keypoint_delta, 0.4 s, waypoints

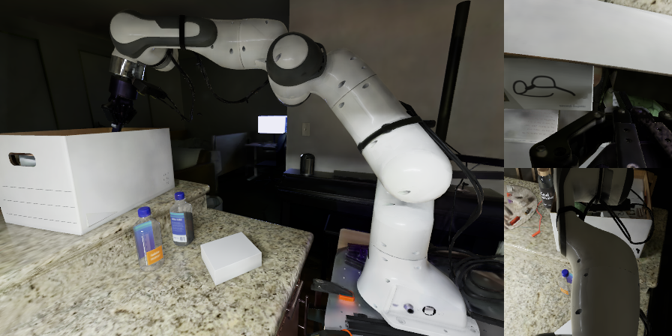R -435 34 659, -33 94 -1, -8 -4 -100, 0. Camera 407, 0 24 97, 100 2 0

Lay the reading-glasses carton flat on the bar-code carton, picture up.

R491533503505502497506503506
